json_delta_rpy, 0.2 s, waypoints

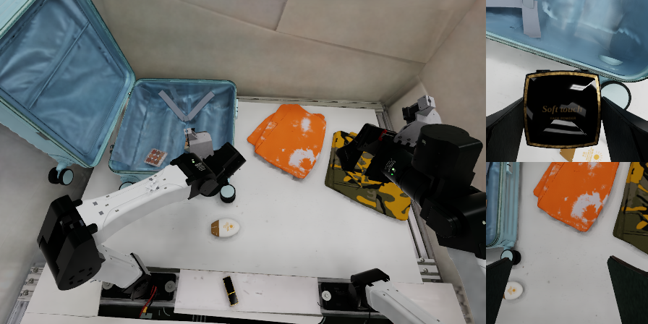R 249 -229 361, 88 18 -45, 4 -95 -31, 95. L 280 149 155, 65 28 -70, 34 -94 -5, 70. Camera -91 23 840, 54 1 -84, 5 -100 2

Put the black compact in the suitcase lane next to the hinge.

{"right": {"rotation": {"roll": 0.0, "pitch": -0.1, "yaw": 0.0}}, "left": {"position": {"x": 84.5, "y": 52.2, "z": 24.2}, "rotation": {"roll": -4.9, "pitch": -7.0, "yaw": 21.7}, "grip": 0.57}}
